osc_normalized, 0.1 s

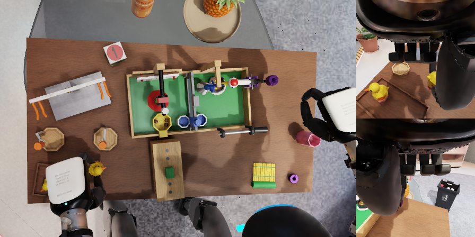R 335 -261 306, 39 12 -91, -88 -24 -41, 0, tips -29 -88 198, -26 -104 208, -11 -72 124, 12 -75 124, 33 -86 130. L 153 252 246, 12 -26 -96, 94 35 2, 31, tips 3 78 200, 4 127 207, 10 76 122, 32 81 120, 54 87 122. Camera 314 189 1016, -4 -18 -98, 3 -98 18

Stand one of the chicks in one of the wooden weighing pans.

[0.000, 0.000, 0.000, 0.000, 0.000, 0.000, 1.00, 0.000, 0.000, 0.000, 0.000, 0.000, 0.000, 0.000, 0.000, 0.000, 0.000, 0.000, 0.000, 0.000, 0.000, 0.000, 0.031, -0.015, -0.041, -0.001, 0.000, 0.085, 1.00, 0.000, 0.000, 0.000, 0.000, 0.000, 0.000, 0.000, 0.000, 0.000, 0.000, 0.000, 0.000, 0.000, 0.000, 0.000]
